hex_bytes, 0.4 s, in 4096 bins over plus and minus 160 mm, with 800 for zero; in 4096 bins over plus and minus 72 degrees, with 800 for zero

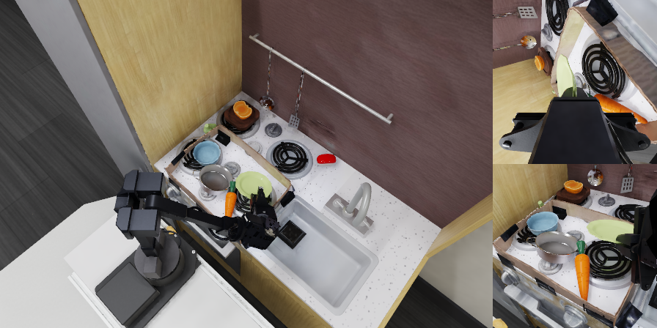R 28 778 363, -8 55 83, -14 82 -56, 4. Camera 946, 1 86 51, 100 -1 0

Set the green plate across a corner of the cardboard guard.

7E88D56D6846548637FFF
